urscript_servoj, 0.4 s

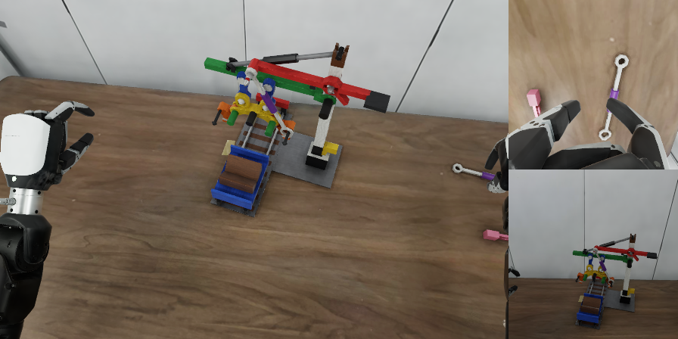R joints -33 -36 1 22 -70 7 41, 569 -453 76, 6 -13 -99, 99 -7 7, 28, tips -9 131 178, -6 180 173, -12 129 110, -34 125 105, -51 127 109. L joints -12 28 1 -6 52 4 4, 530 297 173, 68 -45 -58, 61 -9 79, 31, tips 53 130 170, 49 182 163, 41 132 105, 62 128 97, 78 128 96. Camera 170 -50 759, 46 6 -88, 12 -99 -1
servoj([-0.5733, -0.6321, 0.0227, 0.3777, -1.2169, 0.1135, 0.7144]) # right
rq_move(184) # right
set_thumb([-0.009, 0.131, 0.178]) # right
set_index([-0.006, 0.180, 0.173]) # right
set_middle([-0.012, 0.129, 0.110]) # right
set_ring([-0.034, 0.125, 0.105]) # right
set_little([-0.051, 0.127, 0.109]) # right
servoj([-0.2040, 0.4823, 0.0177, -0.1066, 0.9011, 0.0755, 0.0631]) # left
rq_move(177) # left
set_thumb([0.053, 0.130, 0.170]) # left
set_index([0.049, 0.182, 0.163]) # left
set_middle([0.041, 0.132, 0.105]) # left
set_ring([0.062, 0.128, 0.097]) # left
set_little([0.078, 0.128, 0.096]) # left

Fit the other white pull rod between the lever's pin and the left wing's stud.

servoj([-0.7037, -0.6143, -0.0070, 0.7205, -1.1842, 0.0757, 0.5699]) # right
rq_move(171) # right
rq_move(165) # left
set_thumb([0.053, 0.131, 0.170]) # left
